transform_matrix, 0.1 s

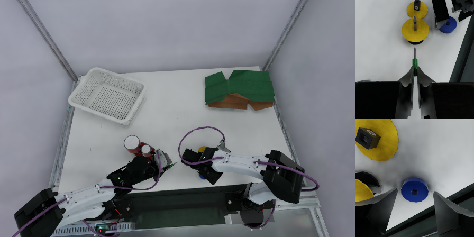R 133 -131 22, 24 -24 -94, -72 -70 0, 71. L 157 38 78, 39 -82 -42, -91 -43 0, 9. Camera -85 13 959, 48 -3 -88, -6 -100 0
right matrix: 0.655 -0.717 0.237 0.133 -0.676 -0.697 -0.241 -0.131 0.338 -0.003 -0.941 0.022; gripper: 0.071
left matrix: 0.180 -0.905 0.385 0.157 -0.378 -0.425 -0.822 0.038 0.908 0.002 -0.419 0.078; gripper: 0.009

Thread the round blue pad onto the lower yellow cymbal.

right matrix: 0.661 -0.711 0.239 0.134 -0.667 -0.703 -0.246 -0.131 0.343 0.004 -0.939 0.020; gripper: 0.072
left matrix: 0.178 -0.905 0.385 0.157 -0.379 -0.424 -0.822 0.038 0.908 0.000 -0.418 0.078; gripper: 0.000
